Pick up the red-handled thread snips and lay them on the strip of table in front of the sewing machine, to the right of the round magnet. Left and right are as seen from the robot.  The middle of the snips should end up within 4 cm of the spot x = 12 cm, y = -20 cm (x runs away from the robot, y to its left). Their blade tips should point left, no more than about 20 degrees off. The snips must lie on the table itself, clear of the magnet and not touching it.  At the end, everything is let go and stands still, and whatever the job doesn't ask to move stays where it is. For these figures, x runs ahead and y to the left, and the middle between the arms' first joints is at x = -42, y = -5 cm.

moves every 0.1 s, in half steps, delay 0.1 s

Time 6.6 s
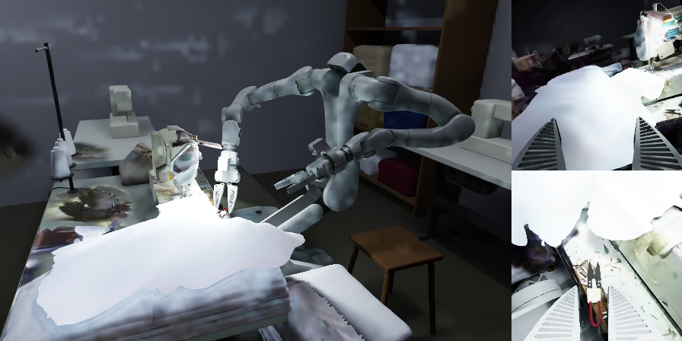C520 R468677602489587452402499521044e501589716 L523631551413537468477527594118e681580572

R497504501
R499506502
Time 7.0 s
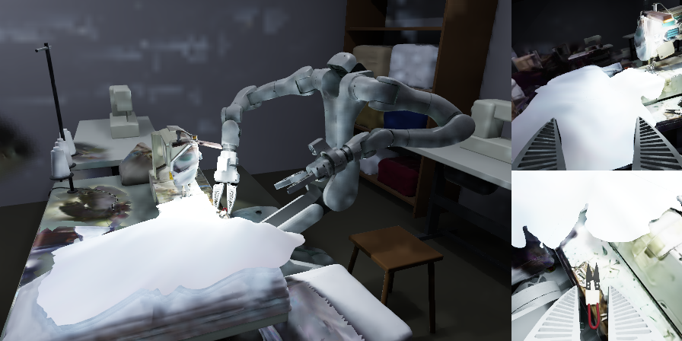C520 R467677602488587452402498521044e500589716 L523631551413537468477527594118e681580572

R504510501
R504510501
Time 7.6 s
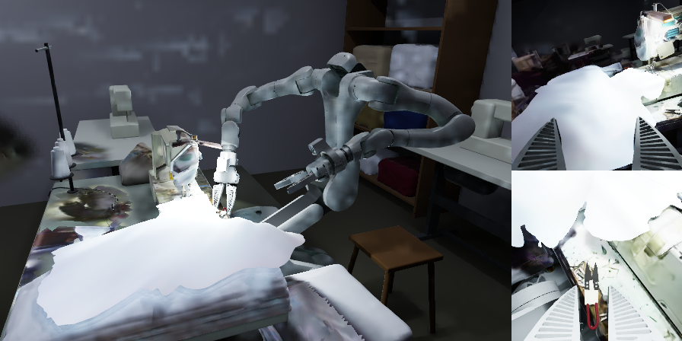C520 R467677602488587452402499521044e500589716 L523631551413537468477527594118e681580572

hold
R501498503500500500465
R501500503500500500465
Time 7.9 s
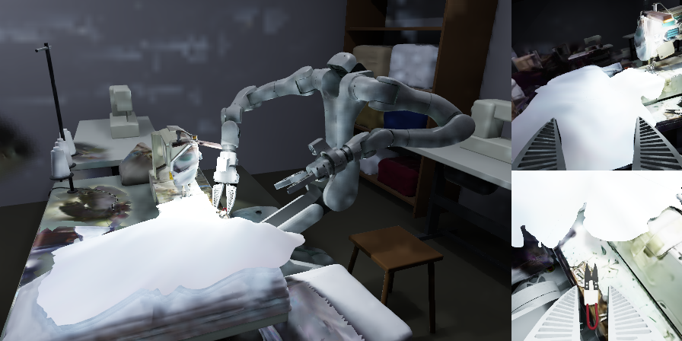C520 R467677602488587452402498521044e500589716 L523631551413537468477527594118e681580572

R501500503500500500485
R501500503500500500491
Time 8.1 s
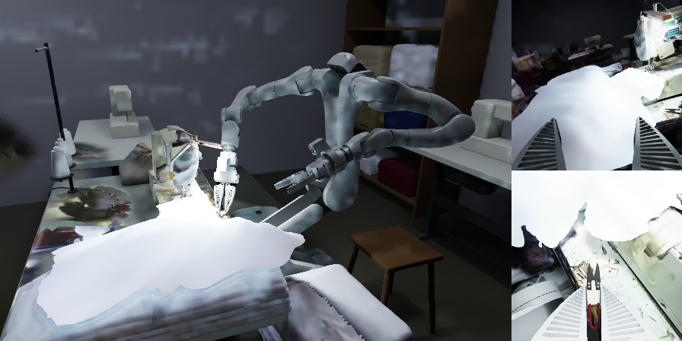C520 R467677602488587452402498521019e500589717 L523631551413537468477527594118e681580572

R501500503500500500491
R499500502500500500491
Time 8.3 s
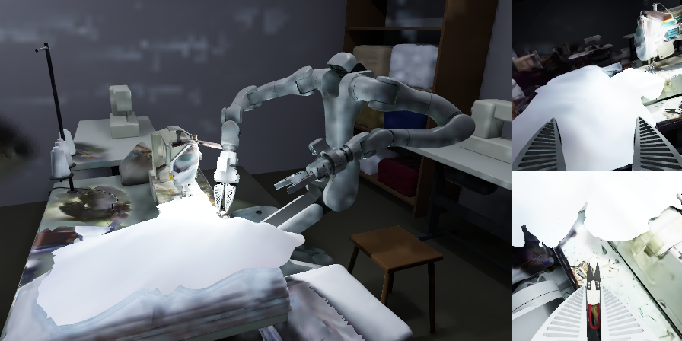C520 R467677602488587452402498521019e501589717 L523631551413537468477527594118e681580572

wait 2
R498476512501490504490
R494452523500480511490
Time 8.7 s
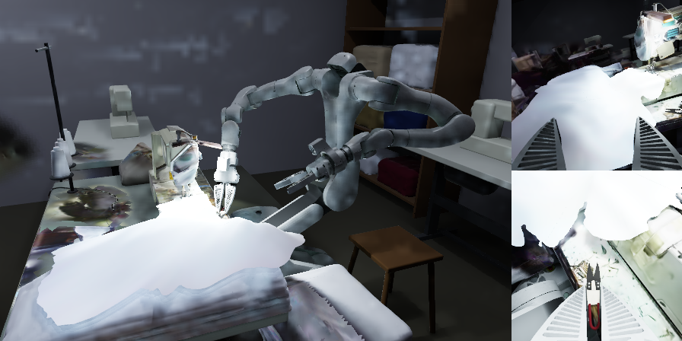C520 R467676603488587452402498520019e500588718 L523631551413537468477527594118e681580572

R480458546500476513490
R470476561500476513490
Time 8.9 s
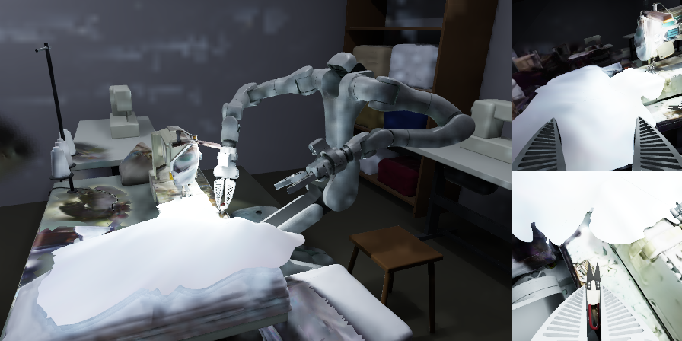C520 R467672606489586451401494512019e500585721 L523631551413537468477527594118e681580572

R468484559500482511490
R467488556499484508490
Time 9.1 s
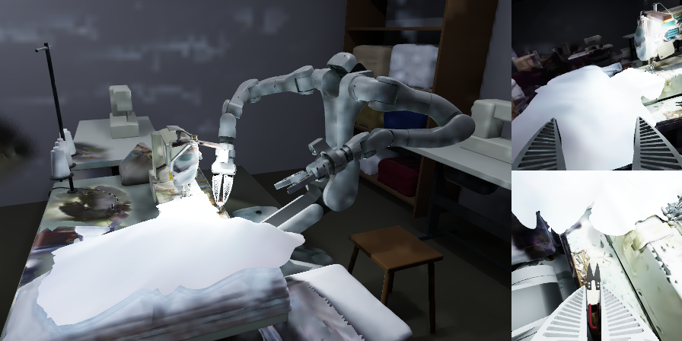C520 R464670612490586450401490503019e502581727 L523631551413537468477527594118e681580572

R466492560499482508490
R465494564499484508490
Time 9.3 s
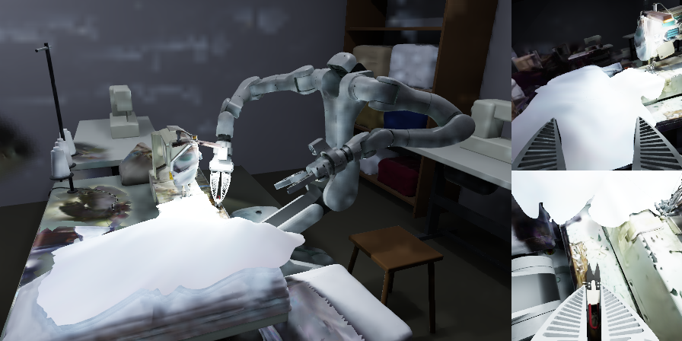C520 R462670618491586449401487496019e504579732 L523631551413537468477527594118e681580572

R462498561499484510490
R466504554499484510490
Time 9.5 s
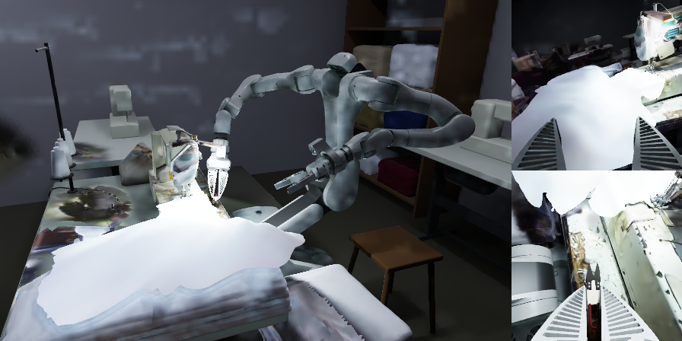C520 R459669622491585449402485492019e506577735 L523631551413537468477527594118e681580572

R473504546500486506490
R478504537501488504490
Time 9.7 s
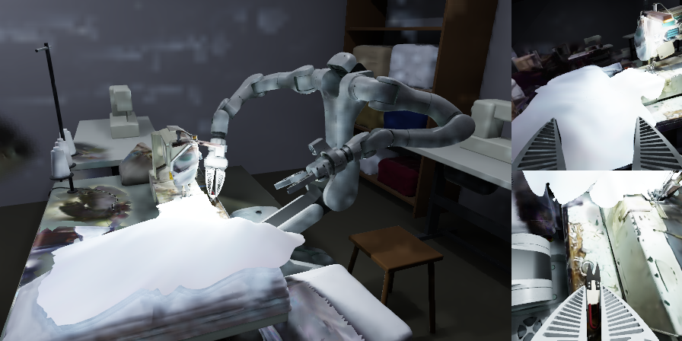C520 R456670628491585448403481485019e508577739 L523631551413537468477527594118e681580572

R484502520501492504490
R491508514501494504490
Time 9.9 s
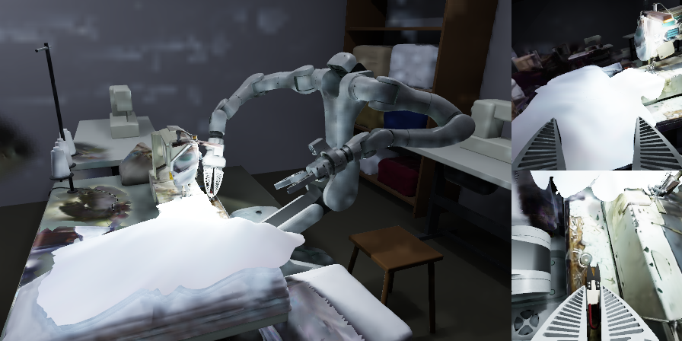C520 R453670632492585448404479480019e510576741 L523631551413537468477527594118e681580572

R491514514501492504490
R493516514499492502490
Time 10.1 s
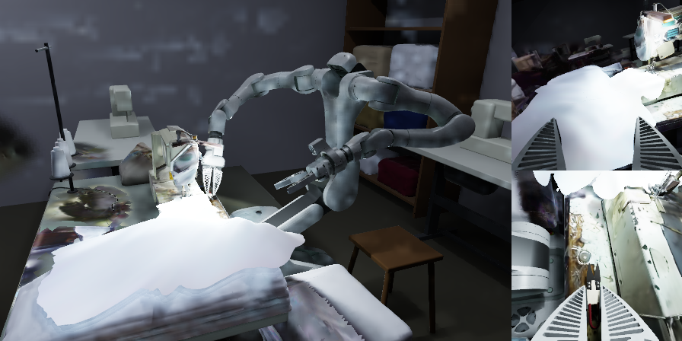C520 R452671633491585447405477478019e510576741 L523631551413537468477527594118e681580572

R496514511499494502490
R497512509501494503490
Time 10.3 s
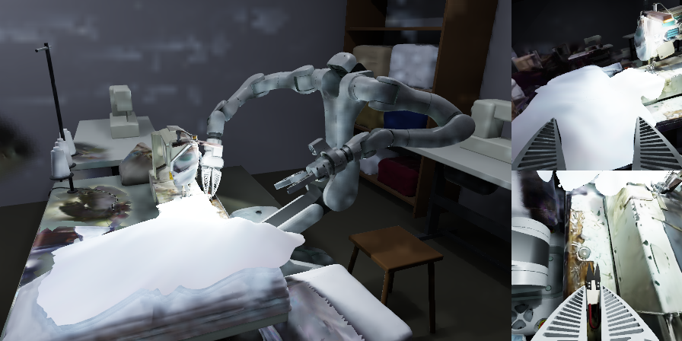C520 R451672634492584447406476476019e510577741 L523631551413537468477527594118e681580572

R499512508
R501512504
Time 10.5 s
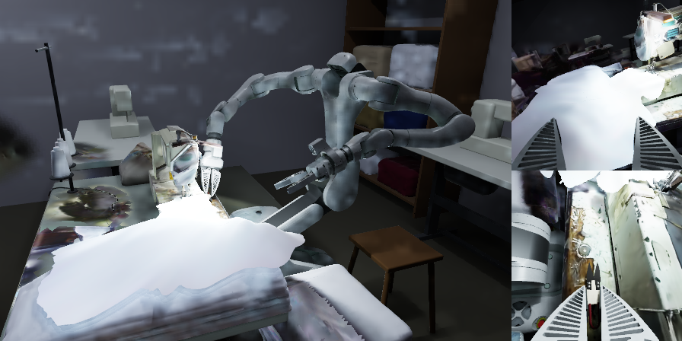C520 R450673635492584447407475474019e510577742 L523631551413537468477527594118e681580572

R504514501
R504512501
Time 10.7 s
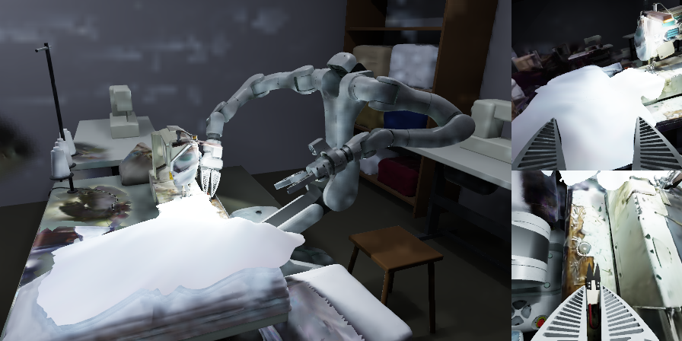C520 R450673635492584447407475474019e511577742 L523631551413537468477527594118e681580572

R504510501
R503508499
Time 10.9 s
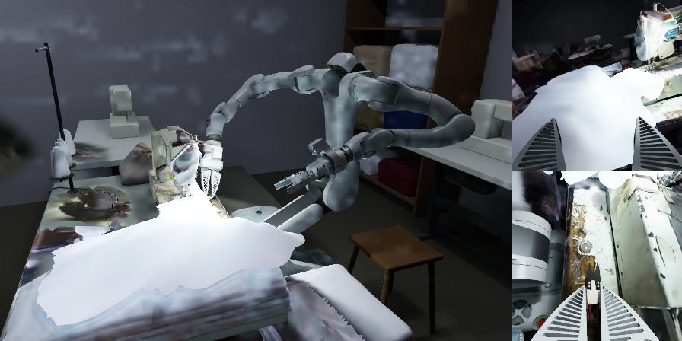C520 R450674635492584447407475474019e511577741 L523631551413537468477527594118e681580572

R501506498
R501506498
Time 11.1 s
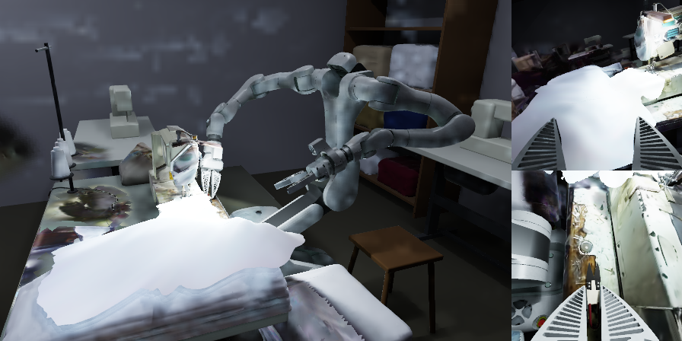C520 R450675635492585447407475474019e511577741 L523631551413537468477527594118e681580572

R500504500
hold
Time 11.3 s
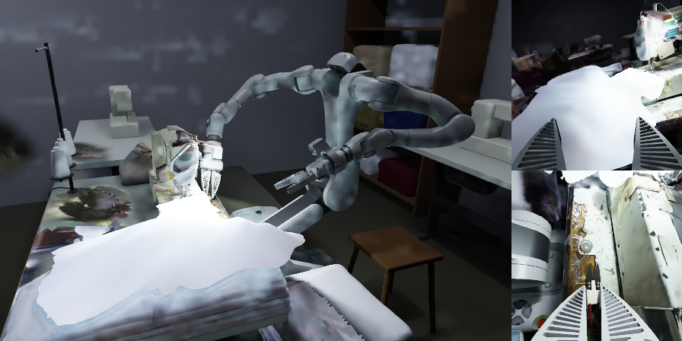C520 R450675635492585447407475474019e510577741 L523631551413537468477527594118e681580572

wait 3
R501500498500498500514
R500498500500500500511
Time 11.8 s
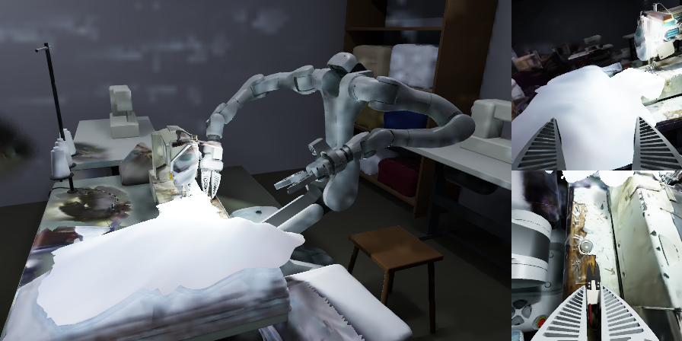C520 R450675635492584447407475473020e510578741 L523631551413537468477527594118e681580572

R503496503500500500515
R502492505500500500509
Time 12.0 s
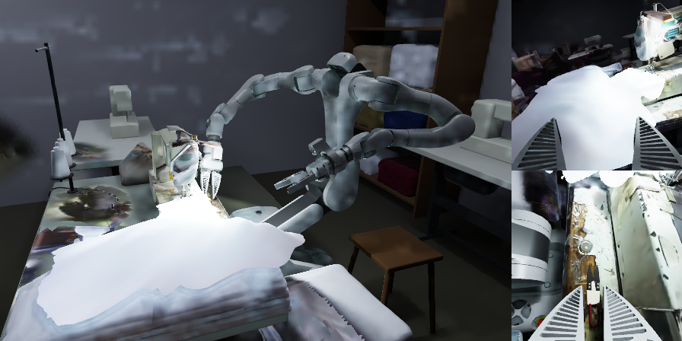C520 R450675635493584447407475473031e510578741 L523631551413537468477527594118e681580572

R502478518500500500512
R504462525500500500508
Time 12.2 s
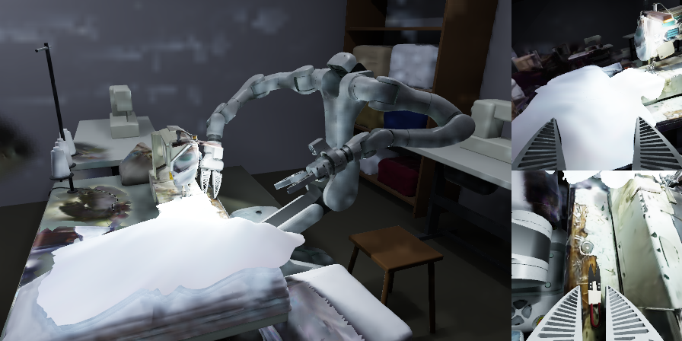C520 R451674636493584447407475473038e511577742 L523631551413537468477527594118e681580572

R505446534
R507436541
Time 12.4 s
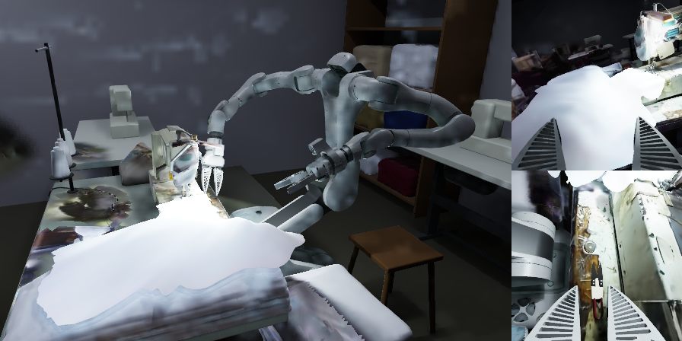C520 R453671639493584447407475472043e513575745 L523631551413537468477527594118e681580572

R506434543
R509436541
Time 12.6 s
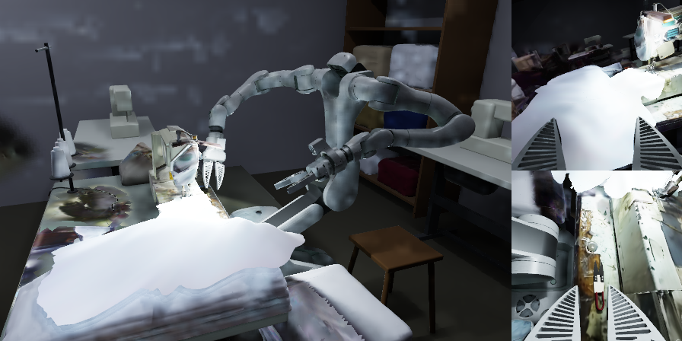C520 R454665642493584447407475472043e516573748 L523631551413537468477527594118e681580572

R504460525
R497482508
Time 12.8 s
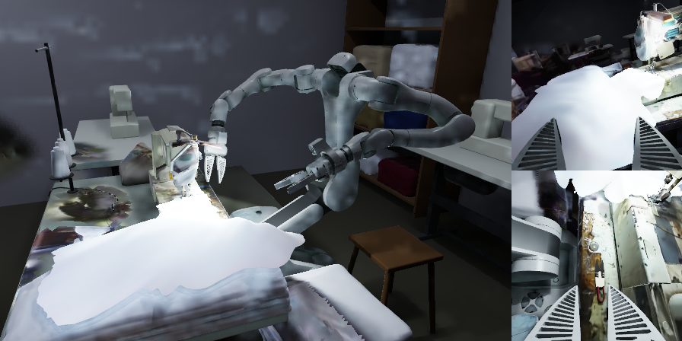C520 R455661645493585447407475472043e518571750 L523631551413537468477527594118e681580572

R497492501
R498494499
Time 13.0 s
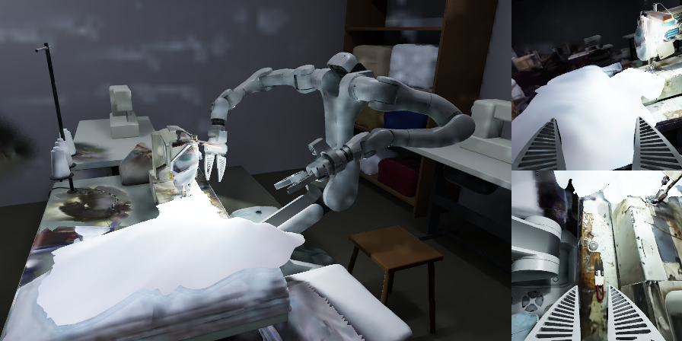C520 R455659647493584447407475473043e519570751 L523631551413537468477527594118e681580572

R498494499
R498494499
R498496499
hold
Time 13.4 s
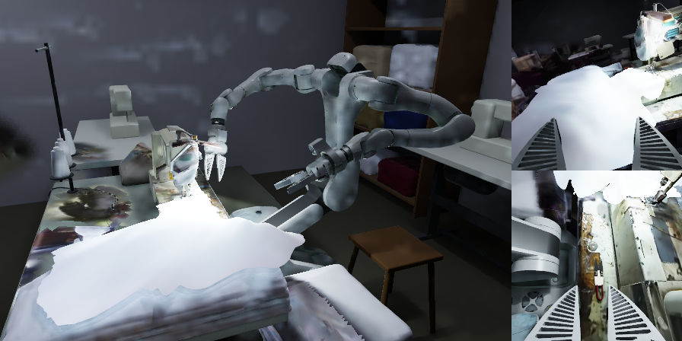C520 R455659646493584447407475473043e519570751 L523631551413537468477527594118e681580572

hold
hold
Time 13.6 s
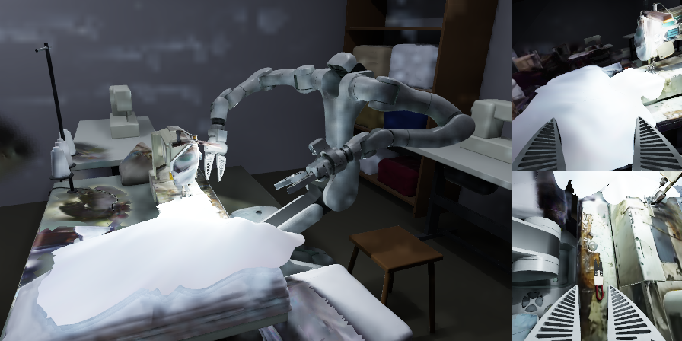C520 R455658646493584447407475473043e519570751 L523631551413537468477527594118e681580572

hold
hold
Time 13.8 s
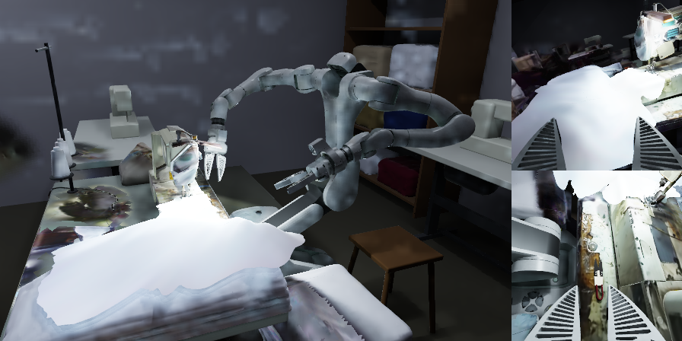C520 R455658646493584447407475473043e519570751 L523631551413537468477527594118e681580572

hold
hold
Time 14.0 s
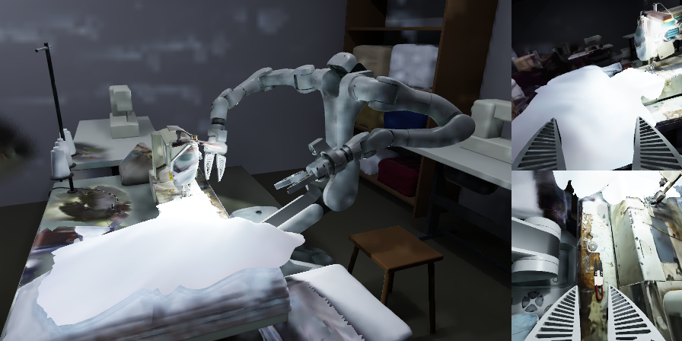C520 R455658646493584447407475473043e519570751 L523631551413537468477527594118e681580572

hold
hold
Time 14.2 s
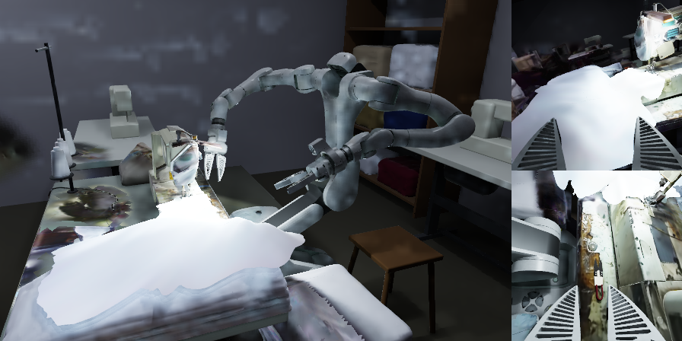C520 R455658646493584447407475473043e519570751 L523631551413537468477527594118e681580572

hold
hold
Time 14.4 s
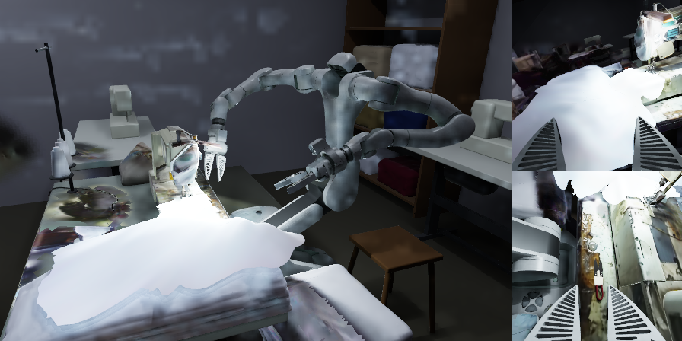C520 R455658646493584447407475473043e519570751 L523631551413537468477527594118e681580572

hold
hold
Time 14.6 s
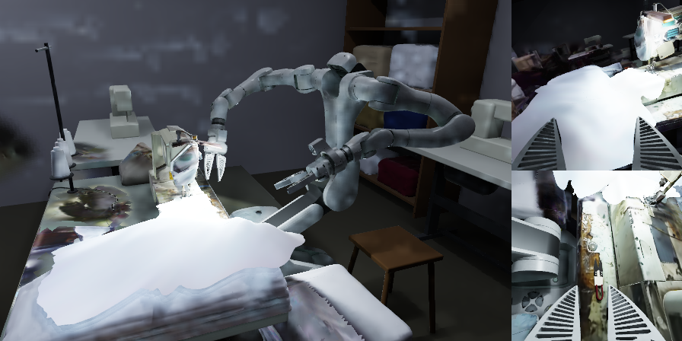C520 R455658646493584447407475473043e519570751 L523631551413537468477527594118e681580572

done
